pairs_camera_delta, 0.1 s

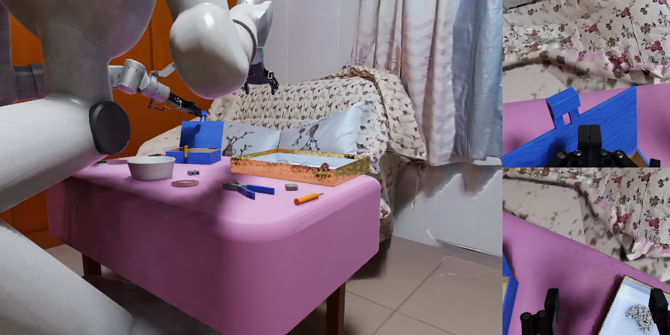R 26 -231 1013, 15 43 89, 98 6 -19, 69. L -181 -185 1172, 67 31 68, 68 11 -72, 0. Camera 180, -1 -98 -17

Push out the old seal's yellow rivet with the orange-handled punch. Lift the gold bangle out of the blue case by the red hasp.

L: position x=-3 y=+2 z=-5 rotation rx=-0.1 ry=-0.2 rz=+0.3
